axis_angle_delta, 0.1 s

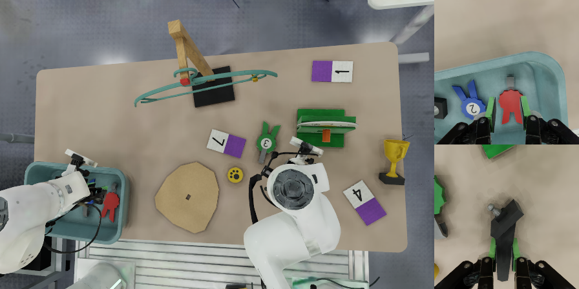R 410 -249 22, -1 -1 -100, -49 -87 1, 23. L 376 299 100, 6 5 -100, -25 -97 -6, 36. Camera 467 -210 860, 5 19 -98, 1 -98 -19

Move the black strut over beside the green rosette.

right position: 0.1 0.2 -0.1; rotation: 0.98 -0.18 -0.04 0.3; gripper: 0.0
left position: 0.0 -0.1 -0.8; rotation: -0.61 0.75 0.25 1.8; gripper: 3.6
